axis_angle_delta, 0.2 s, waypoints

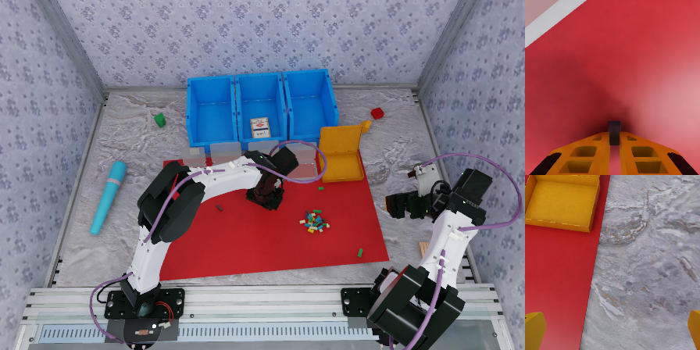R 239 -384 136, 64 16 -75, 23 -97 -1, 94. L 281 -14 16, 13 -7 -99, -46 -89 0, 6. Camera -169 -5 950, 50 0 -86, -1 -100 -1

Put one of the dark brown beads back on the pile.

right position: 0.0 0.0 0.0; rotation: 0.47 0.87 -0.15 0.1; gripper: 9.4
left position: -0.1 -0.2 0.1; rotation: 0.40 0.79 -0.47 1.1; gripper: 0.1
